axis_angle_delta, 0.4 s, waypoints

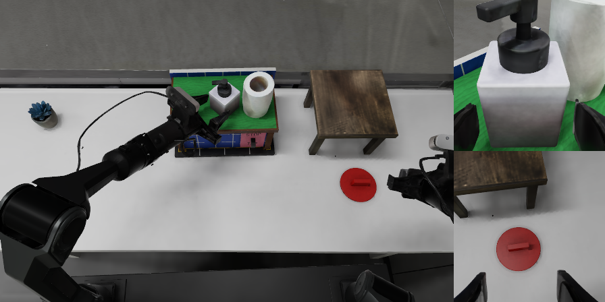R 202 -358 283, 59 -10 -80, -17 -99 0, 45. L 428 27 186, 68 -67 -31, -70 -71 -1, 66. Camera 3 5 849, 42 -1 -91, -2 -100 0

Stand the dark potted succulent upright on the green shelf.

right position: 0.0 0.0 0.0; rotation: -0.48 0.86 0.17 0.1; gripper: 4.5
left position: -1.3 4.9 2.6; rotation: -0.24 0.29 0.93 3.5; gripper: 6.7
